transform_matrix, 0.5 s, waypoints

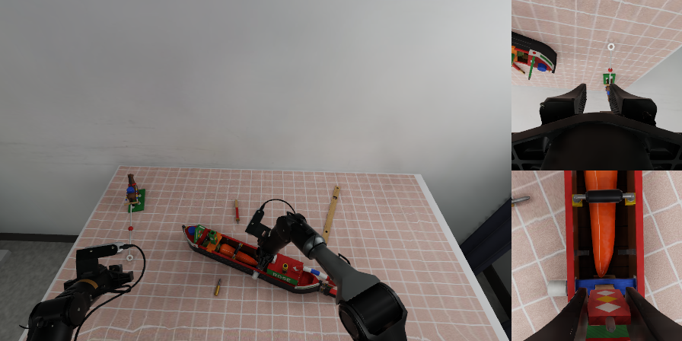R 370 -39 104, 13 32 -94, 93 -37 0, 25. L 253 342 217, 68 13 -73, -18 98 0, 29. Camera -43 -37 890, 70 2 -71, 3 -100 0
right matrix: 0.350 0.927 0.133 0.370 0.871 -0.375 0.318 -0.039 0.344 0.005 -0.939 0.104; gripper: 0.025
left matrix: -0.714 -0.183 0.676 0.253 -0.133 0.983 0.125 0.342 -0.687 -0.001 -0.726 0.217; gripper: 0.029

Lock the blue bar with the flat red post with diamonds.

right matrix: 0.356 0.925 0.135 0.371 0.869 -0.381 0.317 -0.040 0.345 0.004 -0.939 0.094; gripper: 0.000
left gripper: 0.030
